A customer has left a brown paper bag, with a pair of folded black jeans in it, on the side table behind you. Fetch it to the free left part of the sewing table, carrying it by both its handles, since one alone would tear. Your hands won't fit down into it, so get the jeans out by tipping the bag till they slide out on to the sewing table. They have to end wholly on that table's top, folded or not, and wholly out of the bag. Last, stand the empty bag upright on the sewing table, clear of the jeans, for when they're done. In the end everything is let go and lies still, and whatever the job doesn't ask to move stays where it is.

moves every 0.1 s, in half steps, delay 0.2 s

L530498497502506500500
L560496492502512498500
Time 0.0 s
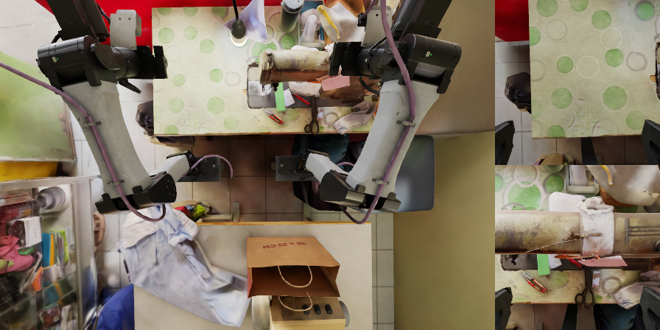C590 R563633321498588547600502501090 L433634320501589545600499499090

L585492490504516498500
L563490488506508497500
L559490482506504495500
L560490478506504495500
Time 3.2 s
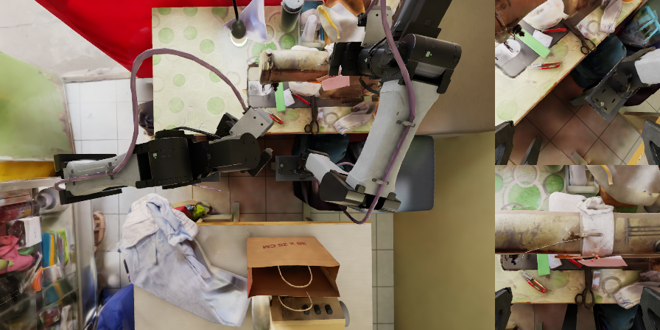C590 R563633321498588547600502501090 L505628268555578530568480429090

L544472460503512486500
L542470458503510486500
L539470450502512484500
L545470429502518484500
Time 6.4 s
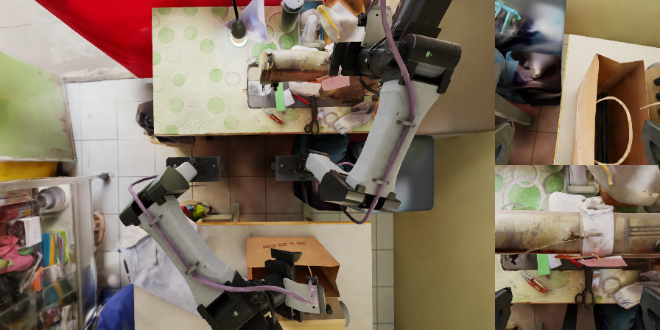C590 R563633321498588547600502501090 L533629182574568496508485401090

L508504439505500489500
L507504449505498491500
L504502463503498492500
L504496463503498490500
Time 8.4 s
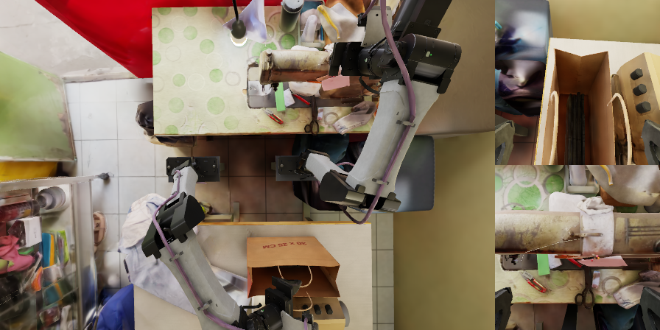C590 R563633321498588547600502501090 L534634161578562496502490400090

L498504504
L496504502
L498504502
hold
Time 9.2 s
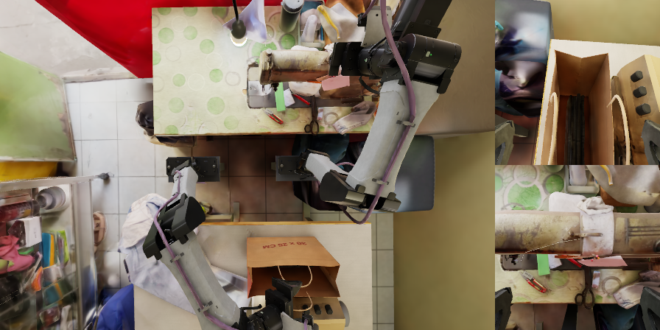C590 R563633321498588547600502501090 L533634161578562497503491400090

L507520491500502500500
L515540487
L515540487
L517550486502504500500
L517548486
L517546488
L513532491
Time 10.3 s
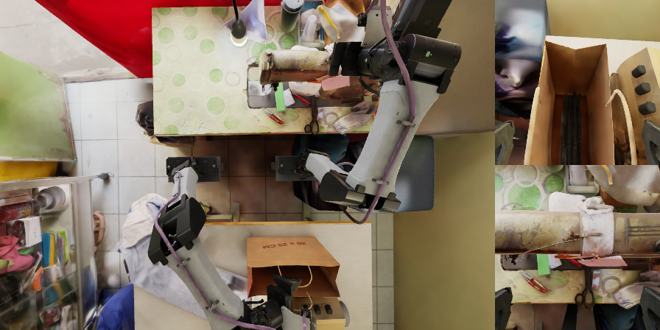C590 R563633321498588547600502501090 L536644158579562496502491400090

L514534499
L514534501
L512532499
L510526501500504502460
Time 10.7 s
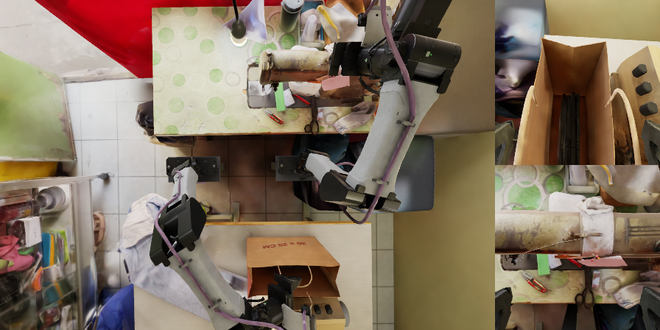C590 R563633321498588547600502501090 L536646157579561496502491400090

L508522501500504502460
L508518503500504502460
L506512501500502502460
L506510503500502502460
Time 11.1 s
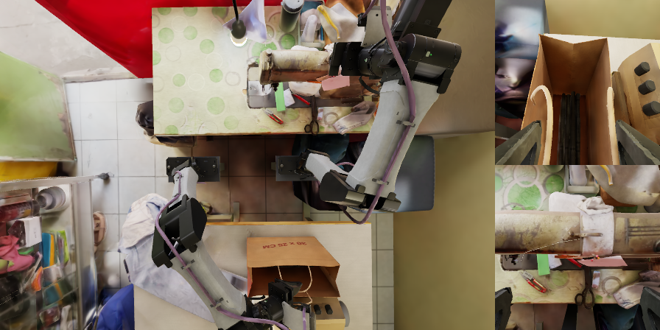C590 R563633321498588547600502501090 L537648157579561496502492400042

L506510503500502504478
L504510504500502504494
L504510504500502504494
L504510504500502502494
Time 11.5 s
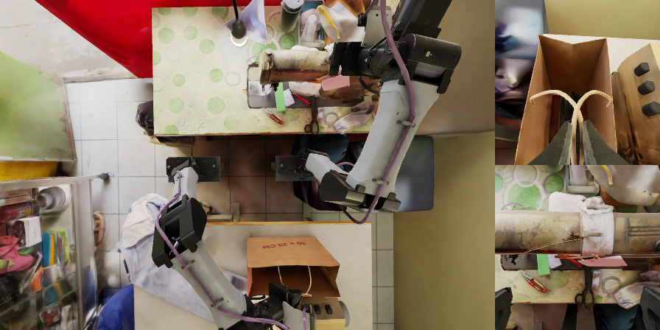C590 R563633321498588547600502501090 L537648157579561496501492400006

L504510504
L504510504
L502510504
L502510504
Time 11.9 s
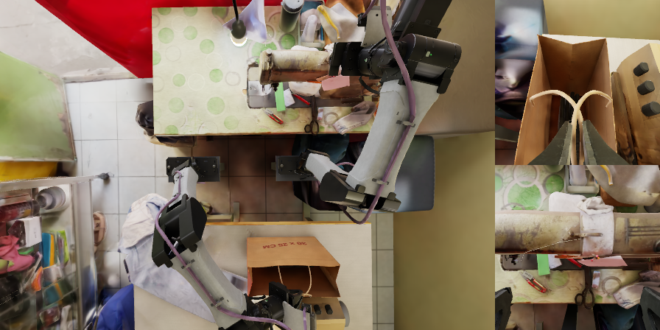C590 R563633321498588547600502501090 L537648157579561495501491400006

L502510504
L502510504
L502510504
L502510502
L502510502
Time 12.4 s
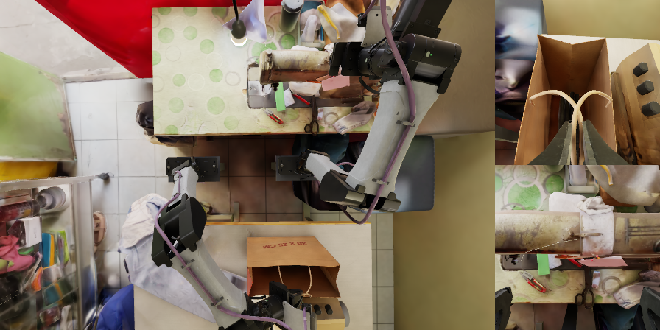C590 R563633321498588547600502501090 L537648157579561495500491400006

L502510504
L502510504
L502510504
L500510502
L497484512
L494458523
L486430542
L476404559502496500494
L462380580500494496494
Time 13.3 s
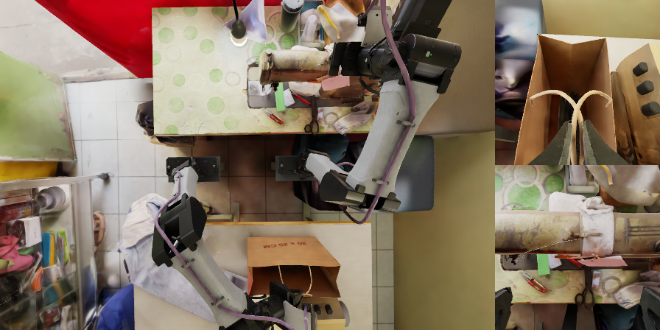C590 R563633321498588547600502501090 L538648158578563494500491400006

L449356595499492490495
L453364575495494486495
L453358573488492481496
L471370549484492477496
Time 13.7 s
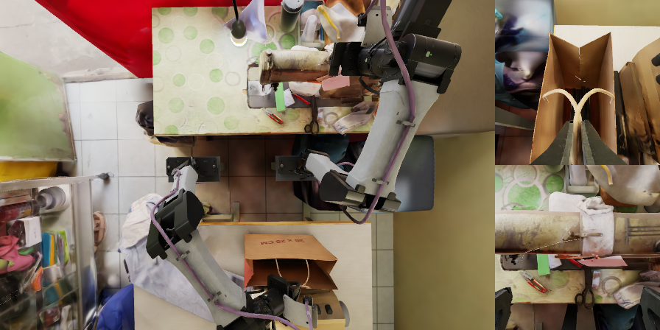C590 R563633321498588547600502501090 L532643169572569500501499400005

L469366553480490476496
L467362557477488474496
L473368549475488472496
L464368560475486474496
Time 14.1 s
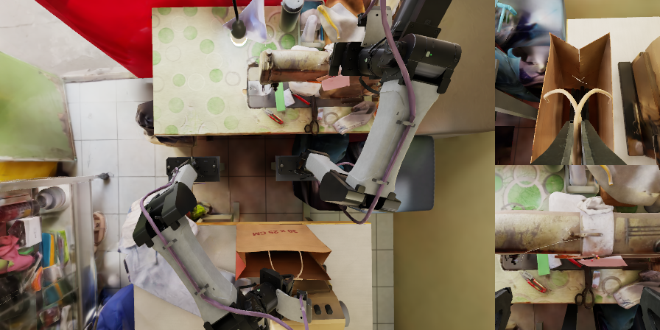C590 R563633321498588547600502501090 L528639175571570502501501400005

L456372567476486476496
L447374577476484478496
L458384566478486478496
L455388571476484478496
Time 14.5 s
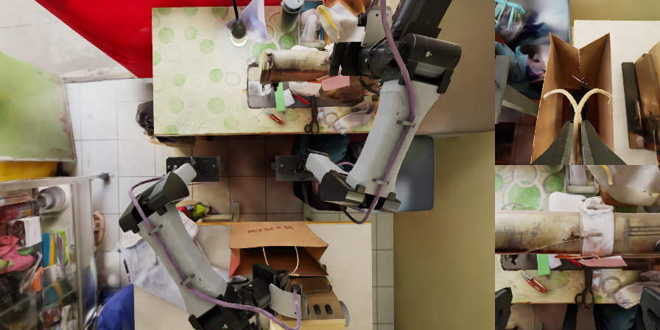C590 R563633321498588547600502501090 L523633182571570502504499400005

L453396573474482480496
L445400580472480483496
L456404567474482480496
L453408571472480481496
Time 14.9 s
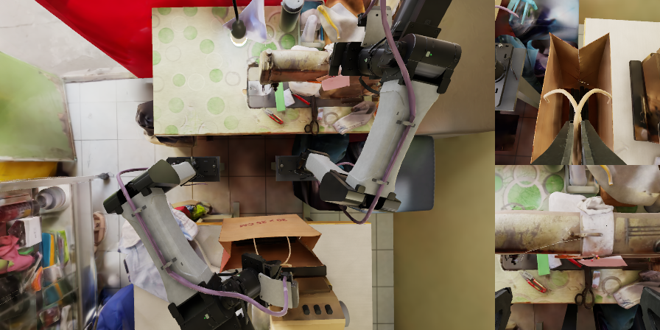C590 R563633321498588547600502501090 L516628191570572503509496400005

L449414573472478483496
L444418582470476485496
L454420567472480483496
L455424573472480483496
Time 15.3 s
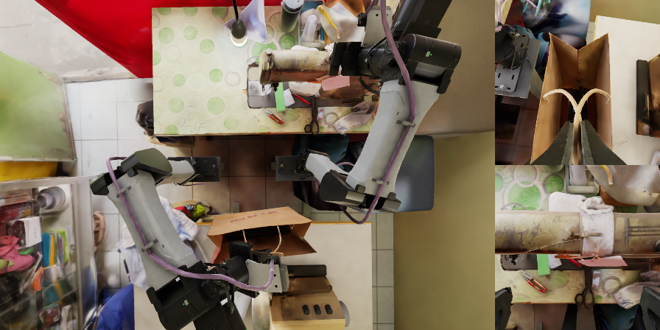C590 R563633321498588547600502501090 L510623201568573505516492402004

L455430579472478483496
L452434589472474483496
L463438570474478482496
L469440577476476480496
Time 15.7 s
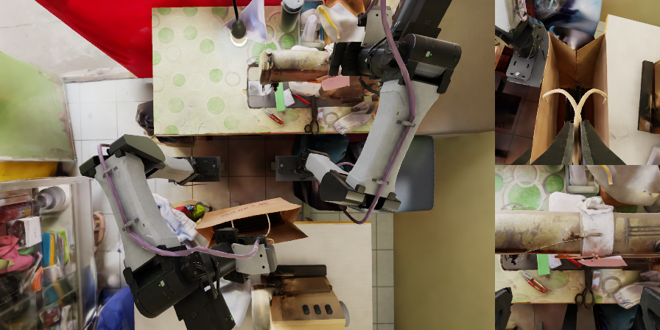C590 R563633321498588547600502501090 L502620211566574506524486404004

L476446585476472478496
L477448599476468478496
L481446578478474478496
L484446580480472476496
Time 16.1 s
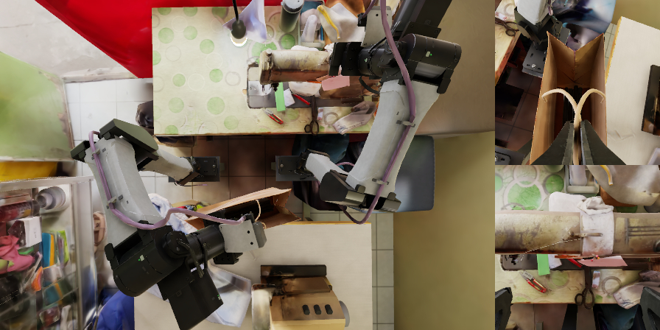C590 R563633321498588547600502501090 L498619221565575509532483407004

L486452582480470476496
L487456592480468478496
L487454598482462476497
L492454599484460477497
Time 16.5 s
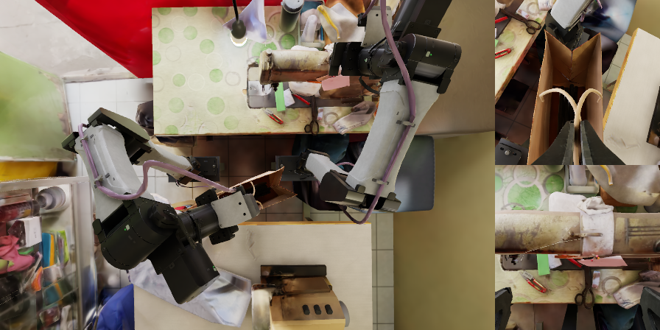C590 R563633321498588547600502501090 L496618233564575516545480413004

L497458575488468479497
L501460574490466481497
L503462574492464481497
L501460556492472479497
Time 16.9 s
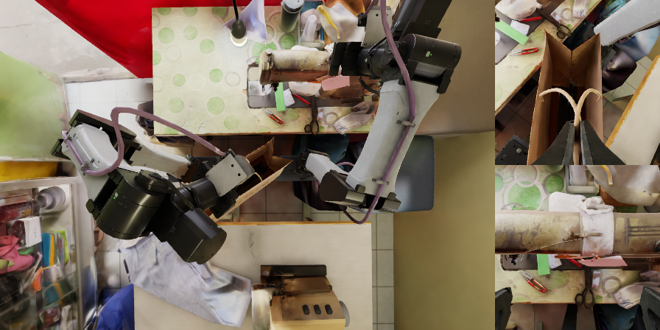C590 R563633321498588547600502501090 L494618247560576526561478424004

L502458558498470476497
L502458560501466474497
L499458576505454473497
L500456582511450473497
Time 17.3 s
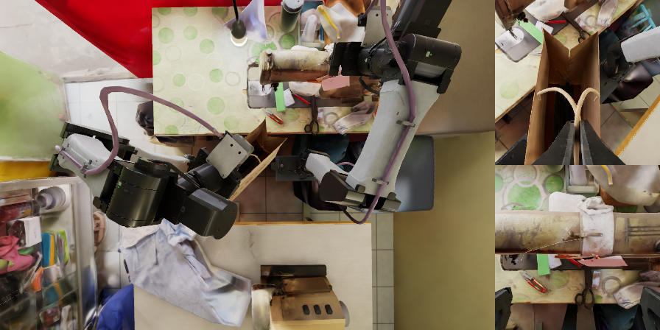C590 R563633321498588547600502501090 L493619259551578537576480438004

L496456585515448472497
L493456589520444474497
L485454594522442476497
L477454597524442480497
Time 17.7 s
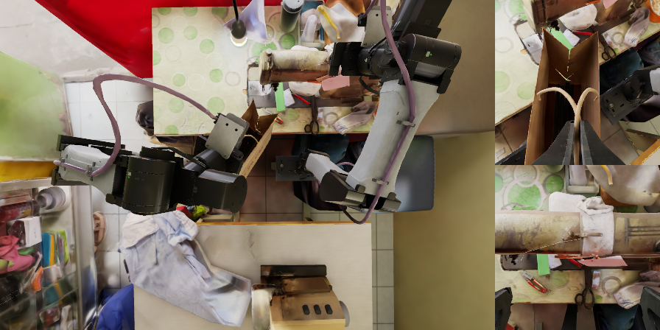C590 R563633321498588547600502501090 L492621268541577549587482455004

L465454600525442484497
L458454601527444487497
L465452574525460486497
L459452570527464489497
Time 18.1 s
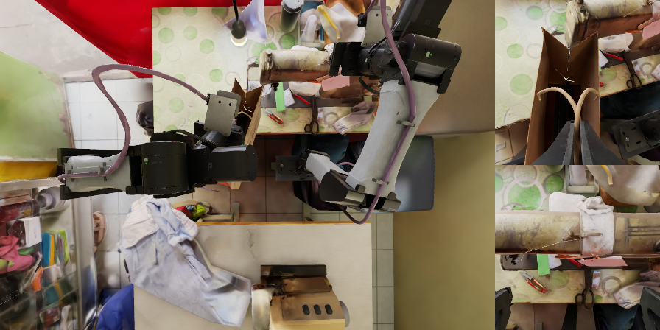C590 R563633321498588547600502501090 L487621283521576561598486483004

L451452571529464493497
L452454567527466493497
L447454571530468499497
L441456576530468501497
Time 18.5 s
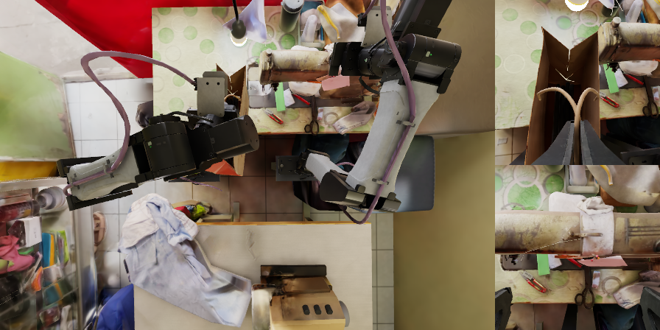C590 R563633321498588547600502501090 L482622290511575565599487499004

L439456578530470503497
L435460579531472507497
L435460577529476509497
L431464579527476511497
